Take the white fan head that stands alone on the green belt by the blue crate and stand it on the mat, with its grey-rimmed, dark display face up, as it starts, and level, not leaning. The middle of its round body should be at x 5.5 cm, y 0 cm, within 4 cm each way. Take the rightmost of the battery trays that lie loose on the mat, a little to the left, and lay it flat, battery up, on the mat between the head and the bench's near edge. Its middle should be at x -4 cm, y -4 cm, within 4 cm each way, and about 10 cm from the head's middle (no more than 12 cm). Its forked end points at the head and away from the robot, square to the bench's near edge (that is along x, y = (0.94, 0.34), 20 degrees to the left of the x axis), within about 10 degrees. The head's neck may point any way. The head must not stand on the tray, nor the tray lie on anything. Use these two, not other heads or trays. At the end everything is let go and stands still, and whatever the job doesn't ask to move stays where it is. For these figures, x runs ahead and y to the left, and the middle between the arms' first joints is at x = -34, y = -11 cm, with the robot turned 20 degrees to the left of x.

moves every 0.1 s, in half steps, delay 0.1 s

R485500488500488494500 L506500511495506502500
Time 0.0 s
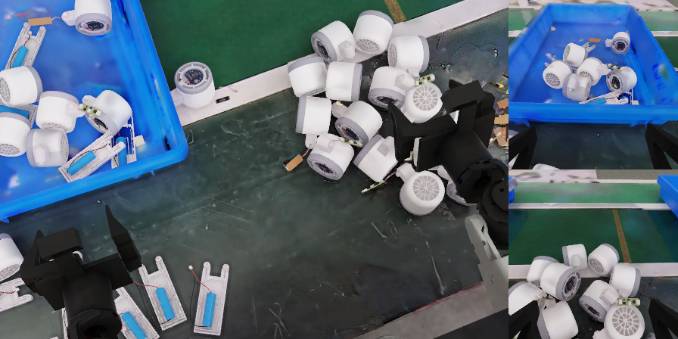C571 R560711347469534589594499534089e611702196 L444711302469536588594499533089e503703155

R472500478502476490500 L512500520490512505500
R463500469501466485500 L517498532486518508500
R466502465503466482500 L513494539486522509500
R462502464503464482500 L512494541483522511500
R461502463501462481500 L513494539483522511500
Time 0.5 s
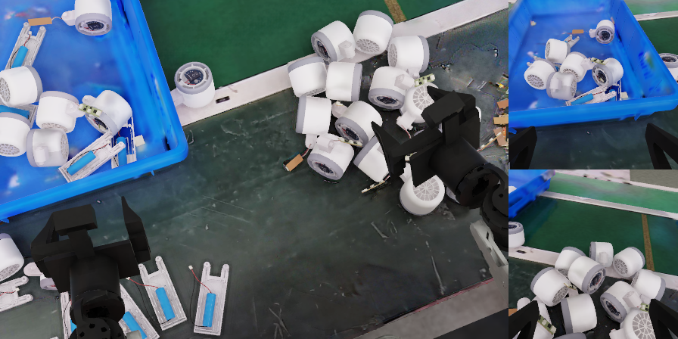C571 R550710340450537578581489558089e625700201 L449712308480546587598507519089e492705159

R462500464501462481500 L515494540483522511500
R464498467503464482500 L513496539483522511500
R461498468505464482500 L511496538483522511500
R458496469505462482500 L509494538483520511500
R460494472505462482500 L508494540482520512500
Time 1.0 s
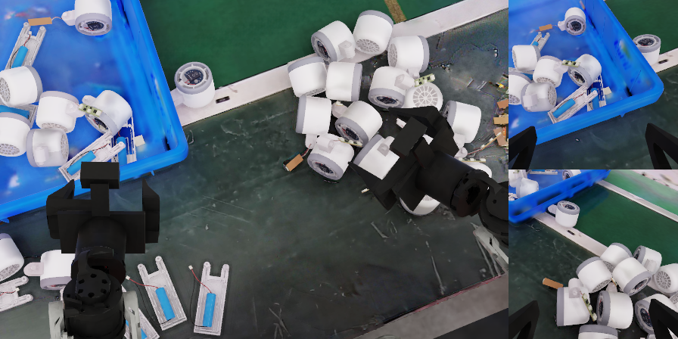C571 R539711329433546558555478581089e642696212 L455712317492558581599516498089e473706169

R461494472505464482500 L510494540483522511500
R461494472505464482500 L508494542485522511500
R461494472504464484500 L504494540484520513500
R463496475505464482500 L506496539482520512500
R462496477506464483500 L518500541477518508500e634540608
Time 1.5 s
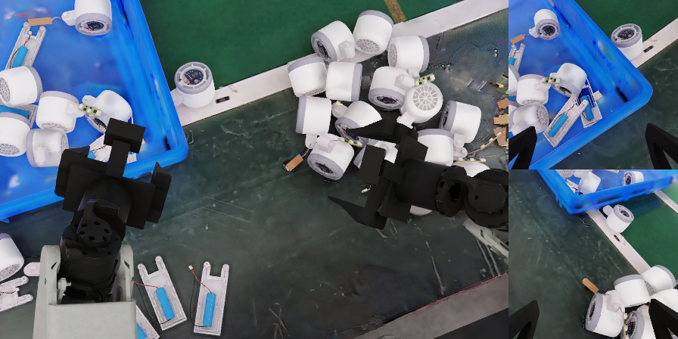C571 R529712319425556534522472593089e652693231 L456710325498567574594526479089e463706183

R460498476506462483500 L540506546473524504500e598528613
R463498479506464485500 L534502552474524507500e548514615
R464500482504464484467 L523494556475524510500e504502611
R463502484506464483467 L519490557479524511500e469492597
R462504483506464483480 L515492551483522511500
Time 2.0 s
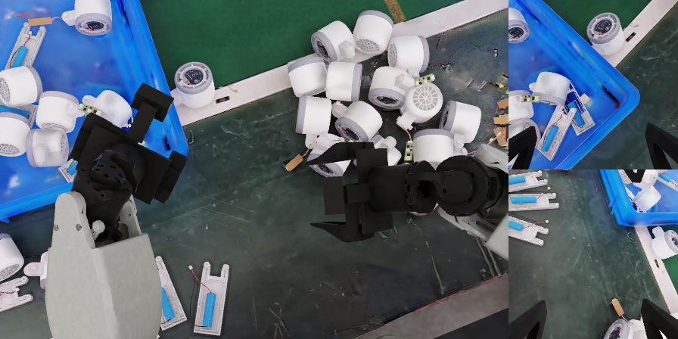C571 R519713309426566509485470594057e653690252 L465713334507581558587524456089e472710201

R462504483506464485500 L509498542486520509500
R459508484506462485500 L503504537483520511500e466484566
R459510484506462485500 L501504537483520511500e484484569
R459512484506462485500 L509500542484520509500
R457512483506462485500 L521500540482522508500
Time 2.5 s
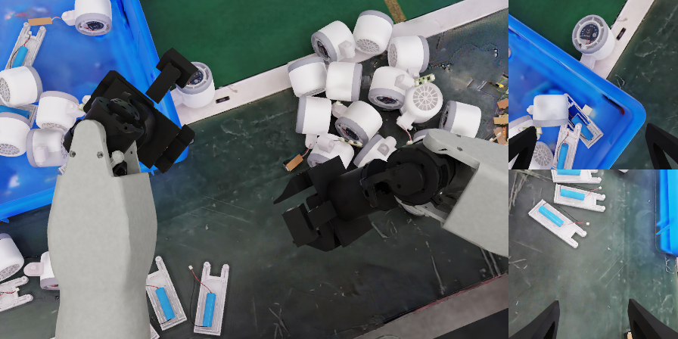C571 R512718301437577488451473583055e646690270 L470715342510590543575522437089e464706218

R453512484505462487500 L511502538483520511500e490478569
R451512483505464487500 L498502540485518511500e500480566
R453516484505464487500 L506508541484518509500
R453518482504464489500 L527510536481524505500
R455520483502464488500 L515506538484522509500
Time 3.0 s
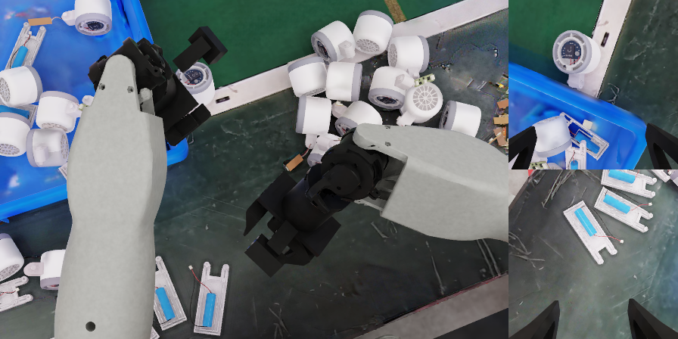C571 R504724295454584472425481564055e633691283 L474718349509596527561517422089e462701232

R456522481503464486500 L506506539484518509500
R454522480503464486500 L509508538484518509500
R452520479504464489500 L513508537484520509500
R465510491502478494500 L508502524490512505500
R469506492501482496500e457488535 L504500523492510505500
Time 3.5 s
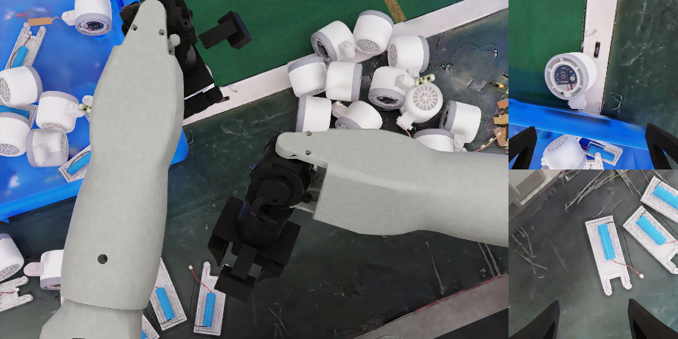C571 R495731288477590462407491536055e615692293 L479721357505599512544508411089e461694247

R476512489502480494500e457482539 L503504520490510505500
R477514493504480491500 L504510519488510504500e481470538
R474502496501486496500 L504500517493508502500e478472530
R475500492501488498500 L496494516497506503500
R484504492501488496500e473480532 L489498513497504503500
